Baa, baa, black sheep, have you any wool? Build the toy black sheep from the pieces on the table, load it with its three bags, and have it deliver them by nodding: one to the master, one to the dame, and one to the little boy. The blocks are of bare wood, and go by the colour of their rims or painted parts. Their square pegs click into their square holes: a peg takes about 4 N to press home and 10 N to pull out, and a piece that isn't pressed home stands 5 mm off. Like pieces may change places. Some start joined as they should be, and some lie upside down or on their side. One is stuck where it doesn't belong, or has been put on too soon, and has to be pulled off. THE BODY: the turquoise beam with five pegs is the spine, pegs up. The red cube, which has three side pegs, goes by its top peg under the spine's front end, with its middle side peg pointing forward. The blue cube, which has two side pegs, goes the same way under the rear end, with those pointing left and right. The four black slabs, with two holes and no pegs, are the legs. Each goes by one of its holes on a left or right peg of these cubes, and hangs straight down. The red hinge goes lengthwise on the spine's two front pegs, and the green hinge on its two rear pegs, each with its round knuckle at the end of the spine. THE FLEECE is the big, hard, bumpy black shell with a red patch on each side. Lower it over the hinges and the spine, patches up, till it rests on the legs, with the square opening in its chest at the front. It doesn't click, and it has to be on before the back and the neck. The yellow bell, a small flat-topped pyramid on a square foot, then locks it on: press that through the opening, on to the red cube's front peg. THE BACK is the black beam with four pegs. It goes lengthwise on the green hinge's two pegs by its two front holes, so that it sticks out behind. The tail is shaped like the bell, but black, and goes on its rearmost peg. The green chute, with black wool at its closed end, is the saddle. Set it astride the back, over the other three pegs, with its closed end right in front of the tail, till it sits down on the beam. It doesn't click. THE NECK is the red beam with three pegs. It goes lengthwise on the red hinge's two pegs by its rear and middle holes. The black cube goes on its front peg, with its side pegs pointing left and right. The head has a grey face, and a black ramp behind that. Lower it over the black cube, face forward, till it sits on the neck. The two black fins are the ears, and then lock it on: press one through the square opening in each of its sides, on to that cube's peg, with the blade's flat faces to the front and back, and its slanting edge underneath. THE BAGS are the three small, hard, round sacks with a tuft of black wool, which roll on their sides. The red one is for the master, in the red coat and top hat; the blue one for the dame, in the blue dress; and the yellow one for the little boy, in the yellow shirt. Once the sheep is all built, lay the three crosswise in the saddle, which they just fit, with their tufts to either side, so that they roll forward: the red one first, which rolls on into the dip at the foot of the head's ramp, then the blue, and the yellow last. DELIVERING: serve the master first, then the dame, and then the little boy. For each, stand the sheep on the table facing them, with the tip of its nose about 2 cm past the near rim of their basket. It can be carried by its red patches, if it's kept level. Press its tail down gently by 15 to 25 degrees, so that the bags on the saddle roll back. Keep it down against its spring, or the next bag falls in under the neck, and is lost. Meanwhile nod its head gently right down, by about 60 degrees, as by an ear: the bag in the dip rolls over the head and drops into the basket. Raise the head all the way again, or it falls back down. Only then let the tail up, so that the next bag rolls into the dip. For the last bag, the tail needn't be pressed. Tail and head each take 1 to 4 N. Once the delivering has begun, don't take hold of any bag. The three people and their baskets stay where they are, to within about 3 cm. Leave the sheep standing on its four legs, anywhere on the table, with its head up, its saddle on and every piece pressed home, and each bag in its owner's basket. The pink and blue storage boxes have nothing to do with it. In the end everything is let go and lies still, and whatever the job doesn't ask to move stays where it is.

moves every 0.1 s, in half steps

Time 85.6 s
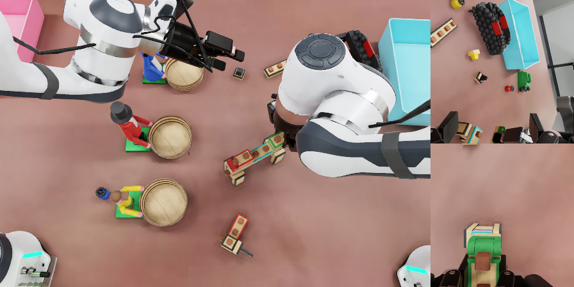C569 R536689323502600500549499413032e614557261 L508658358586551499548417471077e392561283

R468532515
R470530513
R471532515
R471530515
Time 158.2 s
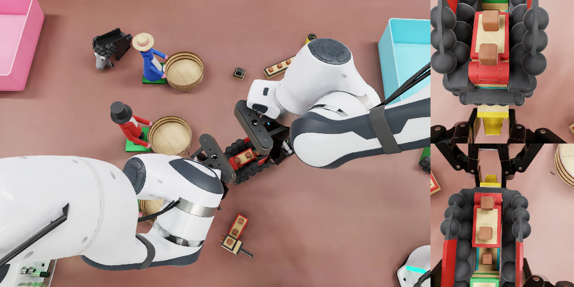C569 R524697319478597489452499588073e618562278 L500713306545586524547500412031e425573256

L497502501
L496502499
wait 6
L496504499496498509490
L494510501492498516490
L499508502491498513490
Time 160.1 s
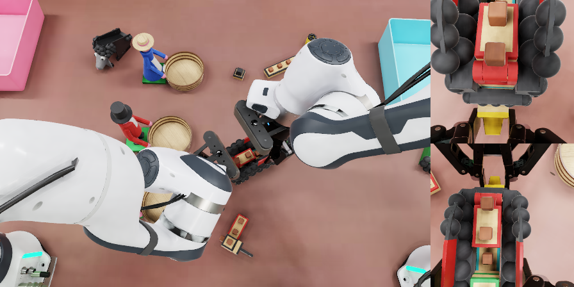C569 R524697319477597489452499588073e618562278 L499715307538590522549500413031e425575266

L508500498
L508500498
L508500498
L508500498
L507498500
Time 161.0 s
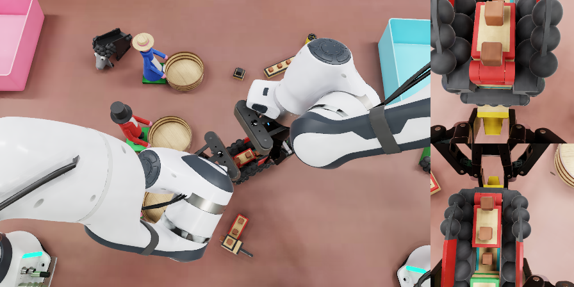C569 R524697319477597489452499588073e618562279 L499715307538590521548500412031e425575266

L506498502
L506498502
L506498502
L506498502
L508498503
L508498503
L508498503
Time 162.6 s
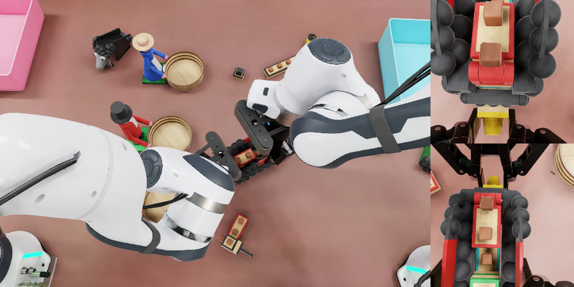C569 R524697319478597489452499588073e618562279 L499715307537590521548501412031e425576268

R491498496 L521496509
R489498495 L522496510
R486498493499498502490 L524496511
R484498492 L526496512500502493490
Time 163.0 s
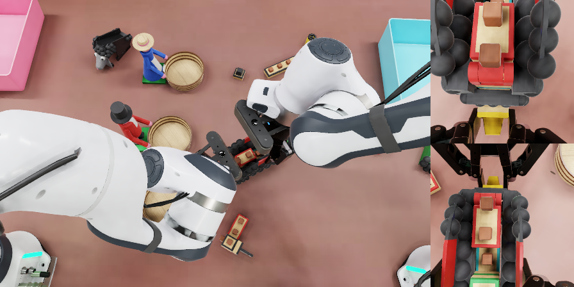C569 R524697319478597488452500588073e618562279 L499715307536591521548501412031e425576268

R481498490 L527496513500500493490
R479498488 L529494514
R476498486499498504490 L531494515502502494490
R474498485 L532492517
R471498483 L536492519502504494490
R469496482 L537492520501506491490
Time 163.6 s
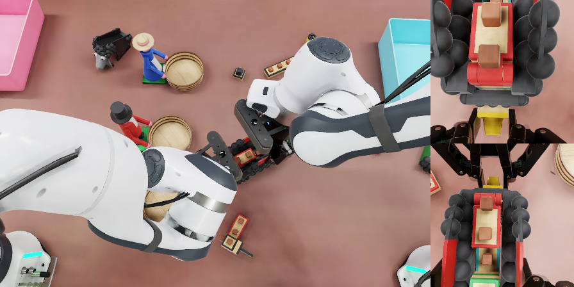C569 R524697319478597488452500588073e618562279 L499715307536591521547502412031e425576269

R467496481498498506490 L540492519502504487490
R464496478498498506490 L543492522499502483490
R463496476498498506490 L546492521498498482490
R462496475498498506490 L549488520496494481490
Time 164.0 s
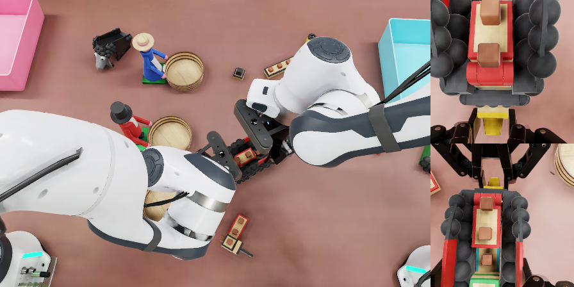C569 R524697320478597488452500588073e618562279 L499715307537591521546502411031e425576269

R458496472497498508490 L549484520495492482490
R457496471497498508490 L552482520494490487490
R453496469497498508490 L553482521495494489490
R452496468497498508490 L554480524497496491490
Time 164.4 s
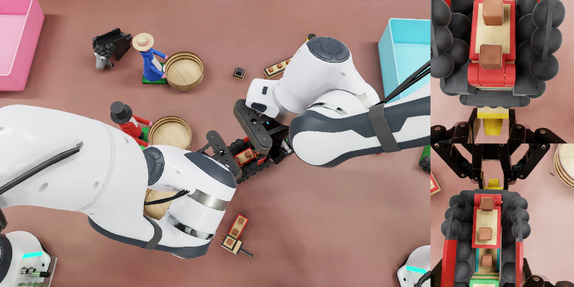C569 R524696320478597488452499588073e618562279 L499715307536591520548500413031e425576270

R450498467497498508490 L557480526499502490490
R451498465496498509490 L561480528504506491490
R451500465496498509490 L564480530507508486490
R500500500500500500490 L500500500500500500490
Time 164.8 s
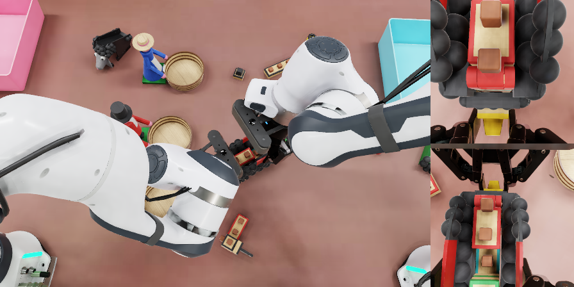C569 R523696319477597488451499587073e617562279 L499715307534592520547501412031e425577273

hold
hold
hold
hold
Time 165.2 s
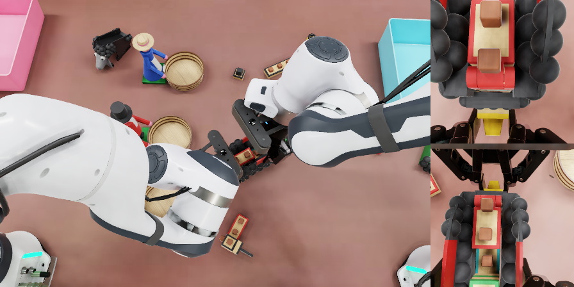C569 R523696319478597488451499587073e617562279 L499715307534592519547501412031e425577272

hold
L494498494503498492490
L489498491504498486490
L487496484506496484490
L487486477503496485490
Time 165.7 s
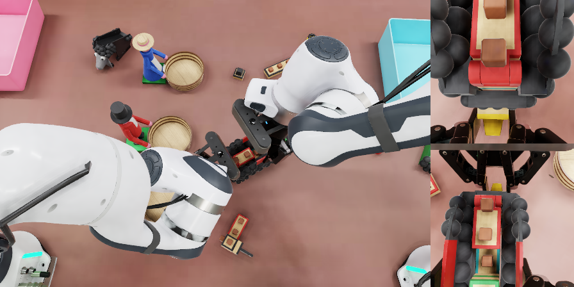C569 R523696319477597488452499587073e617562279 L499718308538590523547502412031e427577265

L486480474499496490490
L484478477496494492490
L480480487494494494490
L483480493494494494490
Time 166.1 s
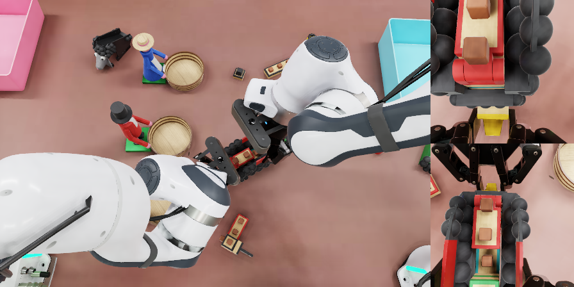C569 R523696319477597488451499587073e617562279 L500718306539589524547503412031e428577258

L486480496494494494490
L489482498496494495490
L493484496496496495490
L495488497495496497490
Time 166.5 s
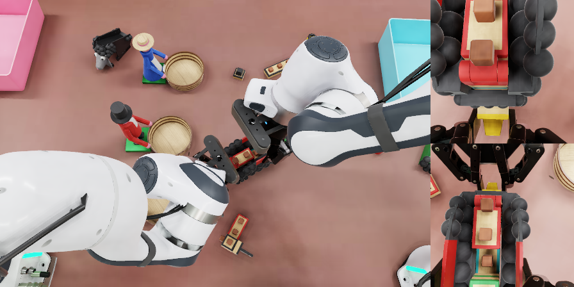C569 R523696319477597488451499587073e617562279 L499717307540589523547502412031e427576259

L497488498495496497490
L498488499495496497490
L498488499
L500488500
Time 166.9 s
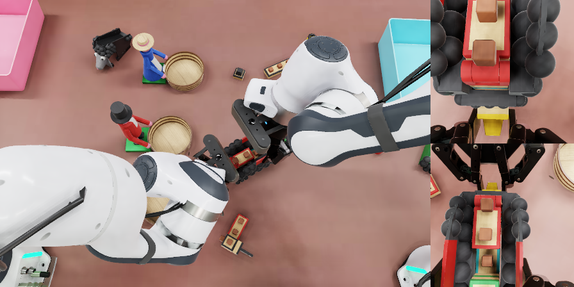C569 R523696319477597488451499587073e617562279 L500717307540589522548501412031e427576260

L500488500
L500488500
L499488502
L499488502
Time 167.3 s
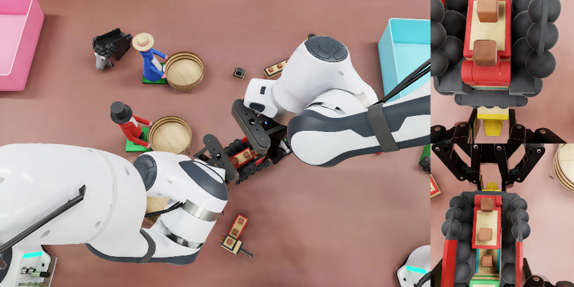C569 R523696319477597488451499587073e617562279 L500717307540589522548500412031e426576260

L499488502
L499488502
L500488500
L498490499
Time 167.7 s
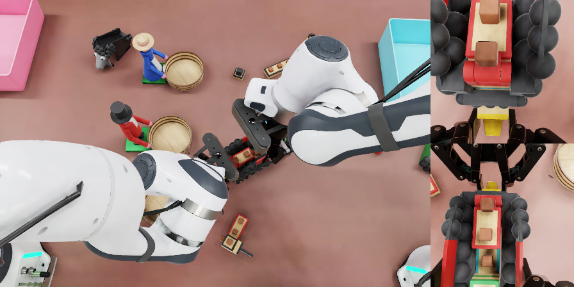C569 R523696320477597488452499588073e617562279 L500716307541589522549499413031e426575261

L498492499
L498496499
hold
hold
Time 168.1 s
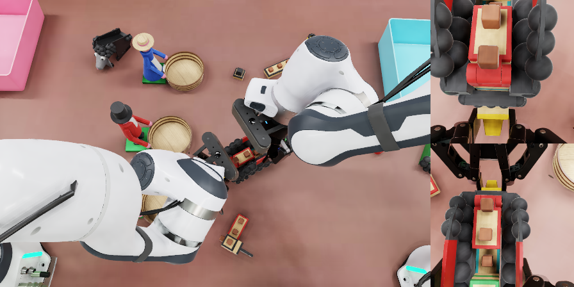C569 R523696320477597488452499588073e617562279 L500714307541588522549499413031e425574261

L498506499
L498506499
L498506499
L497508498497500508490
L498504499496500509490
L497504501490498515490
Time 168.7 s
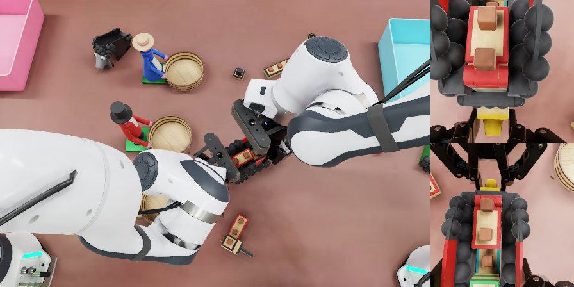C569 R523696319477597488451500587073e617562279 L499714306538590521548500412031e424574265

L498506506492498512490
R503500502 L501512510494500508490
R503500502 L505518511498502506490
L508520510
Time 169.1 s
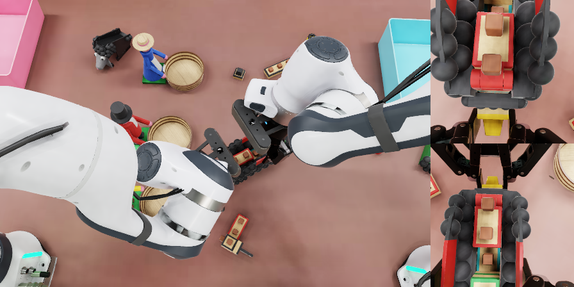C569 R523696319477597488451499587073e617562279 L499712306536591519550498413031e422574274

L510520507
L510520507
L512520508
L512520508
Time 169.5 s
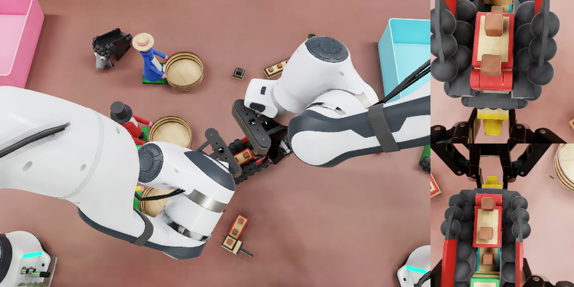C569 R523696319477597488451499587073e617562279 L499712306535592519550499413031e422575274

L512520508
L512520508
L510520507
L510520507
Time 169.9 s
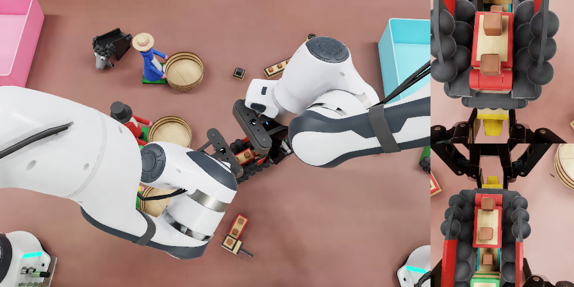C569 R524696319478597488452499588073e617562278 L499712307535592519549500413031e423576275

L507518504
R494498498 L505518503
R494498498 L505516503
R494498498 L505516503
R494498498 L497518498496500502490
R494498498 L488518492
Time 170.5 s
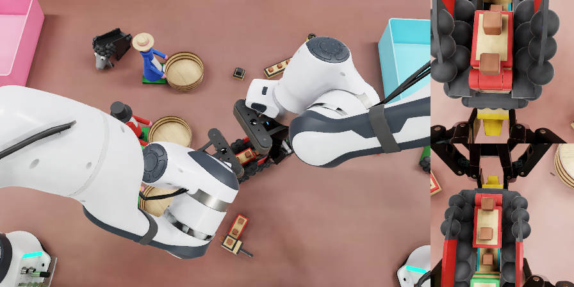C569 R524696319478597488452499588073e617562278 L500713307535592519549500413031e423576275

R494498498 L483520489497500505490
R494498498 L482520488496500507490
R494498498 L482520488496500507490
R494498501 L481518490497500505490
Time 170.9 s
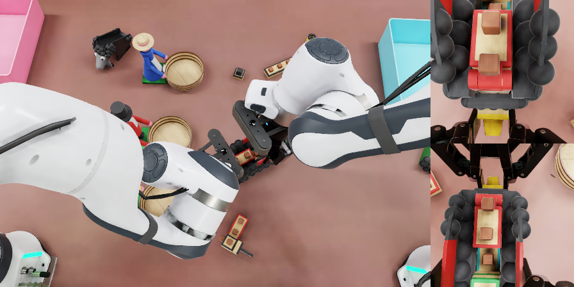C569 R523696319478597489451499587073e617562278 L499713306534592519548500412031e423576276

R498498503 L484518492
L484516492
L487516494
L491516496
L494516498
L496514499
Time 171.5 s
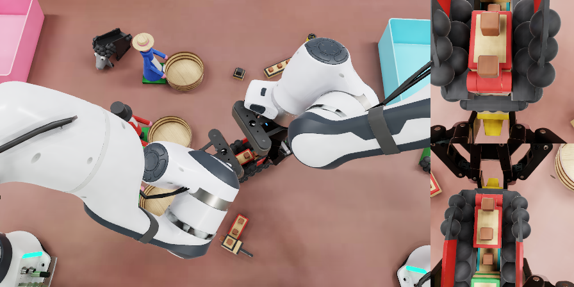C569 R523696319478597489451499587073e617562278 L500713307534592519548500412031e423577276

L496514499
L494514498
L495514497
L495514497
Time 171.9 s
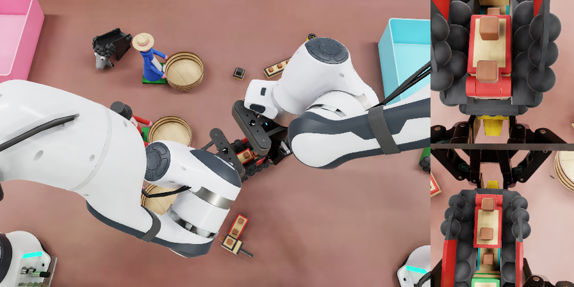C569 R523696319478597489451499587073e617562278 L500713307534592519548500412031e423577277

L495514497
L496514495
L494514494
L494514494
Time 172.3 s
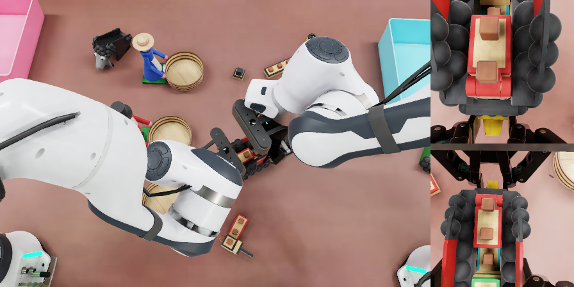C569 R523696319478597489451499587073e617562278 L500713307533592519548501412031e423578277

L494514494
L494514494
L494514494
L494514494
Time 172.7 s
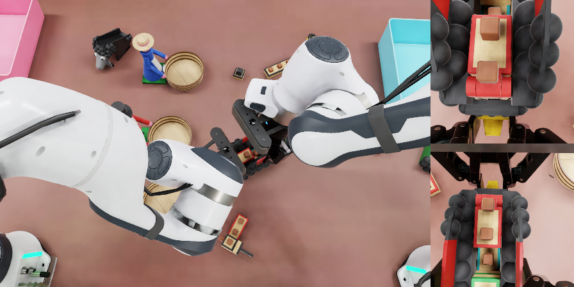C569 R523696319478597489451499587073e617562278 L500713307533592519548500412031e423578278

L494514494
L494514494
L494514494
L494514494
L496514495495500504490
L496514495495500504490
R497502498 L498514496495500504490
R497502498 L499512497
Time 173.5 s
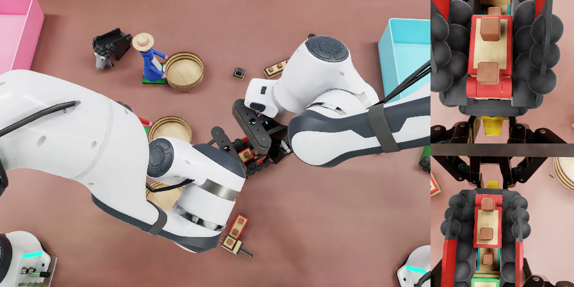C569 R523696319478597488451499587073e617562279 L500713307532593517548500412031e423579280

R495500497 L499512497
R493500496 L501512498
R490500493 L506512499
R488500492499500502490 L507512500
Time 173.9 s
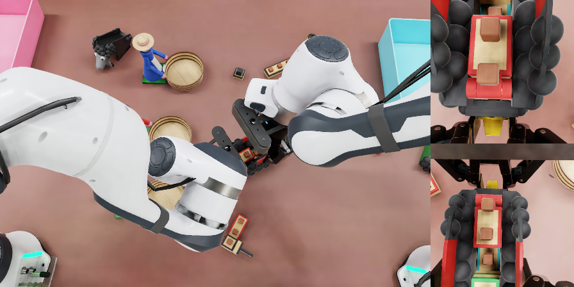C569 R523696319478597488452499587073e617562279 L500713307531593517548500412031e423579281

R485500490 L509510501498500499490e508506496
R483500489 L511510502e508506496
R480500487 L512510503
R478498486498498503490 L516510506499502497490
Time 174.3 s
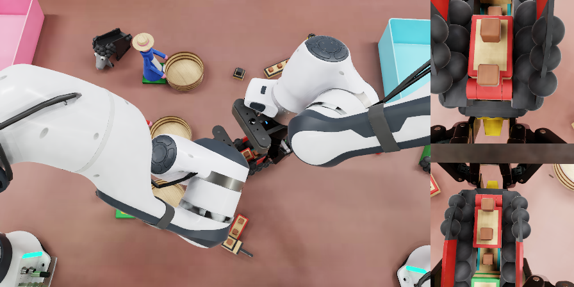C569 R523696319478597488452499588073e617562279 L500713307531594516548499412031e423579281

R477498485 L517508507499502494490
R473498482 L519508508498504492490
R472498481 L522508510499502490490
R468498479 L525508509500502486490
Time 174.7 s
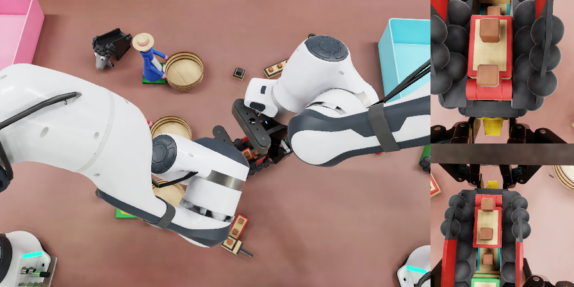C569 R523696319478597488452500588073e617562279 L500713307531594516548499412031e423580281

R467498478498498506490 L527508510502498487490
R465498477498498506490 L528506512503496488490
R462498475498498506490 L528504512504494491490
R460498473497498508490 L530504513502492494490
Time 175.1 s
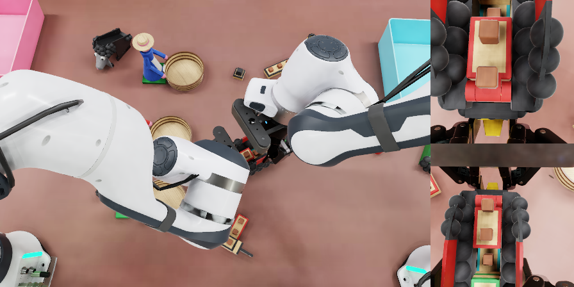C569 R523696319478597488452500588073e617562279 L500713308531593517548500412031e424580280

R458498472497498508490 L532502514501494496490
R457498471497498508490 L533502515501498498490
R453498469497498508490 L534502518502502497490
R452498468497498508490 L537500520502506494490
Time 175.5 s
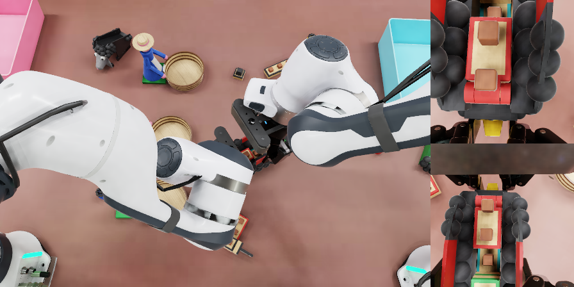C569 R522695319478597488451499587073e617562279 L500713308529594518549502413031e425581280

R450498467496498509490 L539500521501508488490
R449498464496498509490 L542500523501508484490
R448498463496498509490 L545500523500504481490
R446498462496498509490 L548500522501502477490
